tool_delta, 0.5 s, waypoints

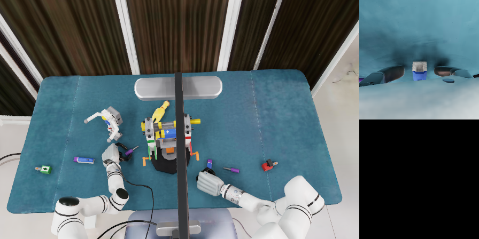R 118 1229 410, 8 86 51, -99 0 15, 45, tips -11 93 127, -26 129 150, -24 69 86, -40 74 74, -55 78 62. L -242 1230 523, 58 70 41, -59 0 81, 32, tips -12 94 122, 3 123 150, 10 72 83, 28 75 80, 45 79 71. Camera 1238, -1 87 49, 100 1 0

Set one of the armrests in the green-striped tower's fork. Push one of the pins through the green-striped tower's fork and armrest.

R502502501500500500455t503507490i500487497 L499499503500500500468t499504493i500491498
